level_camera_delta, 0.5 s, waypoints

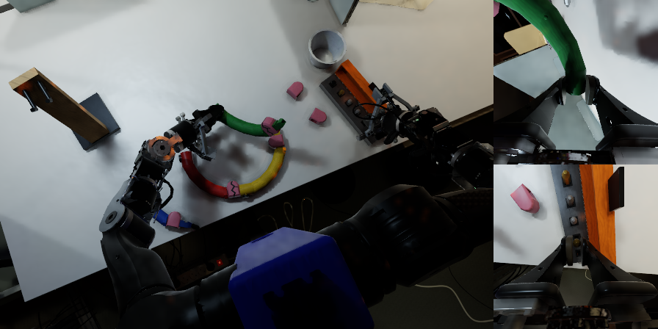R 320 850 255, -22 90 37, 89 2 46, 12. L -76 839 269, 65 43 63, -50 86 -6, 30. Camera 919, 0 99 16, 100 0 0

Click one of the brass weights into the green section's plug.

R504493504503501498488 L500500500500500500470
